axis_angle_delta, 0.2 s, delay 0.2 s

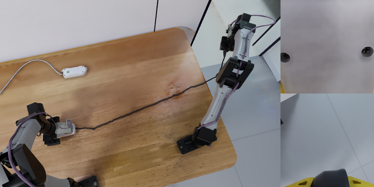R 400 -697 83, 17 -22 -96, -55 -83 9, 24. L 298 339 22, -1 1 -100, -98 18 1, 80. Camera 8 -5 942, 34 -13 -93, -36 -93 0

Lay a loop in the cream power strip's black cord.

right position: 4.4 9.3 -0.7; rotation: -0.02 0.23 0.97 42.4; gripper: 0.0
left position: -0.1 -0.1 3.4; rotation: -0.98 0.20 0.01 0.6; gripper: 8.0
